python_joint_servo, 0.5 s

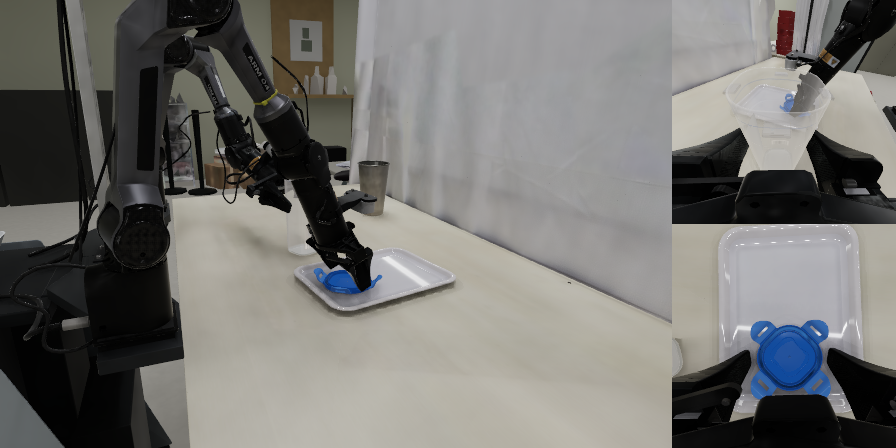R joints 15 101 -39 -24 10 31, 323 -216 29, 38 6 -92, 12 -99 -1, 98. L joints -32 112 -39 42 -51 -17, 298 -23 111, 39 -83 -39, -90 -43 1, 69. Camera 48 -833 323, 36 88 -29, 93 -38 0
right.servo_j([0.269, 1.768, -0.684, -0.411, 0.178, 0.547])
right.gripper.move(0.098)
left.servo_j([-0.552, 1.951, -0.674, 0.726, -0.887, -0.296])
left.gripper.move(0.069)

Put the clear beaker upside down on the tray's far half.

right.servo_j([0.220, 1.559, -0.521, -0.256, -0.020, 0.496])
right.gripper.move(0.099)
left.servo_j([-0.518, 1.873, -0.686, 0.682, -0.952, -0.623])
left.gripper.move(0.063)
